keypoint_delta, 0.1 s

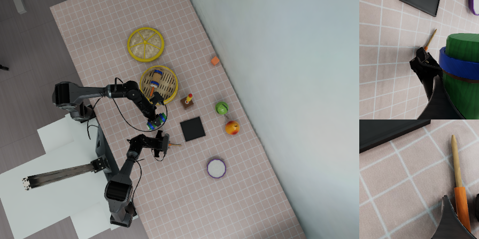R -71 1187 2, 57 82 -7, -12 0 -99, 29. L -110 1011 115, 39 77 -51, 42 -64 -64, 38. Camera 1199, 0 99 12, 100 0 0

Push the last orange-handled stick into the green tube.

R501504499500498499503498508 L508502492492502502502491489
